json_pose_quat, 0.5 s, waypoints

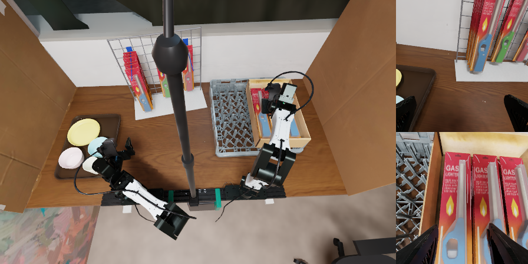R 378 -382 239, 70 -8 -71, -2 -100 10, 50. L 223 337 200, 99 6 -13, 7 -99 12, 91. Camera -186 -19 976, 49 -1 -87, -4 -100 -1
{"right": {"position": [0.378, -0.382, 0.239], "rotation": [0.049, 0.923, 0.009, 0.381], "gripper": 0.050}, "left": {"position": [0.223, 0.337, 0.200], "rotation": [0.021, 0.750, 0.067, 0.658], "gripper": 0.091}}

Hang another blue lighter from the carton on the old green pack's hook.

{"right": {"position": [0.366, -0.498, 0.222], "rotation": [0.057, 0.987, -0.009, 0.149], "gripper": 0.051}, "left": {"rotation": [0.022, 0.750, 0.067, 0.658]}}
